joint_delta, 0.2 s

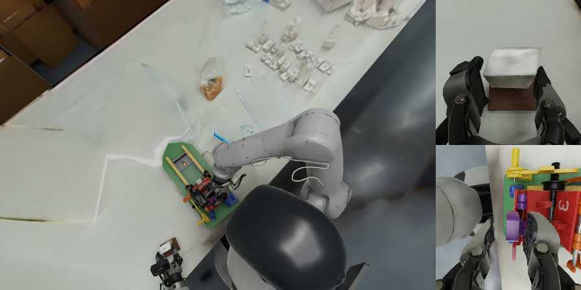R joints 68 -88 -66 -119 41 -39 6, 267 4 212, -21 54 -82, 94 -11 -31, 35. L joints -28 -18 100 -127 2 30 58, 283 298 73, 86 -30 -41, -33 -94 0, 53. Camera 209 44 1186, 20 -22 -95, -74 -68 0

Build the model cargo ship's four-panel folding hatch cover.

R500500500500500500500501 L487496509496497499500459
